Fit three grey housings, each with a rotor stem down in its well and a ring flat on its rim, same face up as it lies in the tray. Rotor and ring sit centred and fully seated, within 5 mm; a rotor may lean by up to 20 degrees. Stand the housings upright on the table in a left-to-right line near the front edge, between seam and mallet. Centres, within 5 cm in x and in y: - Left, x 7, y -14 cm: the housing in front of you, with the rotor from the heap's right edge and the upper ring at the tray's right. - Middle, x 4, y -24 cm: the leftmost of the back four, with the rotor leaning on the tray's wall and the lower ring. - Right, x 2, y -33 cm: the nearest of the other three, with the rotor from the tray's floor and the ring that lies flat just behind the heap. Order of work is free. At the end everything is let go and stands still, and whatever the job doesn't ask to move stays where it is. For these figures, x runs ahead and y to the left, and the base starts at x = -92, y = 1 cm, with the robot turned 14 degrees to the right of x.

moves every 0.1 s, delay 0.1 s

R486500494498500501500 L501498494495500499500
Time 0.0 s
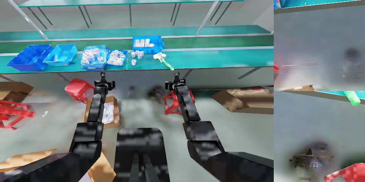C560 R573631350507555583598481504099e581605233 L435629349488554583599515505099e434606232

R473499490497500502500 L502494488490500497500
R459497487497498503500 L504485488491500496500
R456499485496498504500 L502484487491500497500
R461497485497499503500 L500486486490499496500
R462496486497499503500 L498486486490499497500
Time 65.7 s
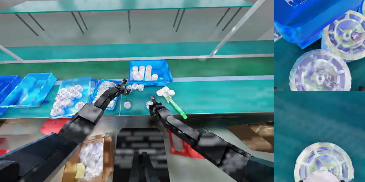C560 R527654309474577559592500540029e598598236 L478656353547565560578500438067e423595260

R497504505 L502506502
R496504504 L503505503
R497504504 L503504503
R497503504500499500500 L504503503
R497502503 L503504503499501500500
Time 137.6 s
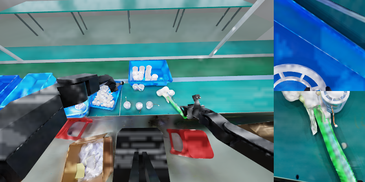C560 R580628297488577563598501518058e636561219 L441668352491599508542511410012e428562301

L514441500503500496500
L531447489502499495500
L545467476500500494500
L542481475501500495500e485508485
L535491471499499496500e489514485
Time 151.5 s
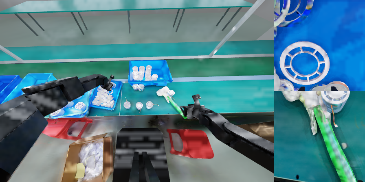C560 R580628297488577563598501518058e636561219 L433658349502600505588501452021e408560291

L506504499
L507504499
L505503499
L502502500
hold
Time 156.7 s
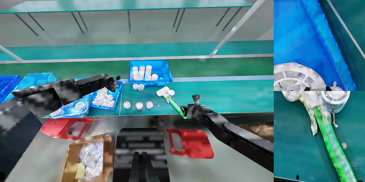C560 R580628297488577563598501518058e636561219 L448648339498600503583503444012e403560288

L542489483500507497500
L534492487500506497500
L533494486500506498500
L532493484500505499500
L542492479500507497500
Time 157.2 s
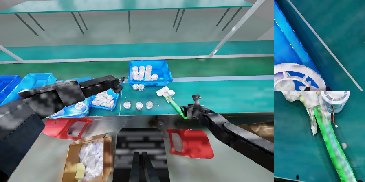C560 R580628297488577563598501518058e636561219 L458645334499600504581503441012e405561288

L533493484500506497500
L531493485499506498500
L530492485500505499500
L541491480500507498500
L533492484500506497500
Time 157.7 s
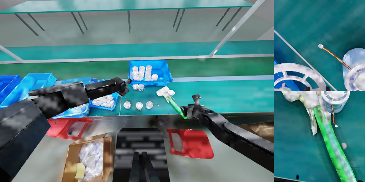C560 R580628297488577563598501518058e636561219 L472643327499600503577503436012e410564289

L531493484500505497500
L529493484500505499500
L541491478499507498500
L533493484499506498500
L529493485500506498500
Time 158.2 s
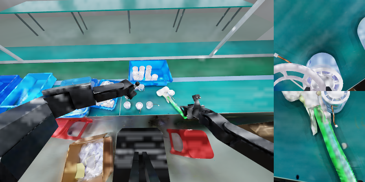C560 R580628297488577563598501518058e636561219 L486641320500600503572502430012e417568292

L528493484500505499500e518498511
L539491478499506498500e525498514
L531490485500506498500
L529485493502505497500
L528488491501505499500
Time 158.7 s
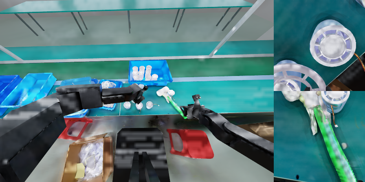C560 R580628297488577563598501518058e636561219 L499640311501600501568500426012e427570295

L537488484500507499500e529495514
L530488489501506498500e523491515
L526488491501506498500
L528490489501505499500
L537491483500506499500
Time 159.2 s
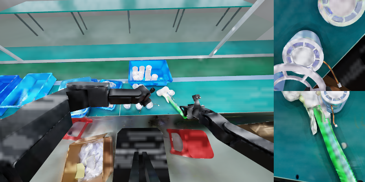C560 R580628297488577563598501518058e636561219 L510638306501600502563501422012e436569299

L529492489500505498500e527492511
L520504496501500499500e522495507
L515512503502497501500
L518516502501497500500
L515509497
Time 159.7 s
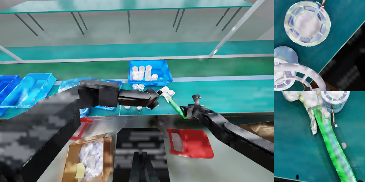C560 R580628297488577563598501518058e636561219 L522640302502600503562501421012e448569301

L506510499499498500500
L503511504500497500500e507500501
L504512502499496500500e509500500
L504509501
L504506503500498500500
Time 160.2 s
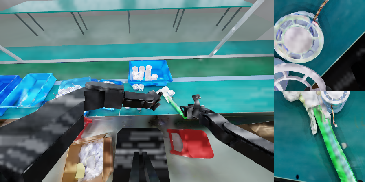C560 R580628297488577563598501518058e636561219 L525646303503600503565501424012e452572300

L503506500
L505506498499498499500
L505506499
L504505499
L504501500
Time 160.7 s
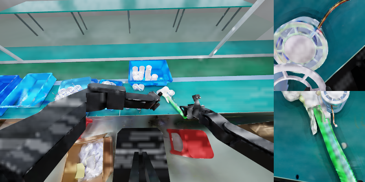C560 R580628297488577563598501518058e636561219 L525649304502600504567501426012e454573299

L504498499
L505497499
L504497499
L504497499
L504497500
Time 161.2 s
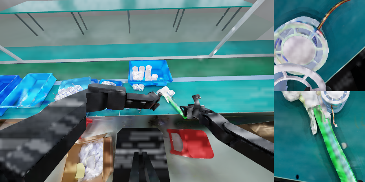C560 R580628297488577563598501518058e636561219 L525650303502600503567501426012e454573299

L503498500
L502498500
hold
hold
L504505504500497501500
L507510507500496502500
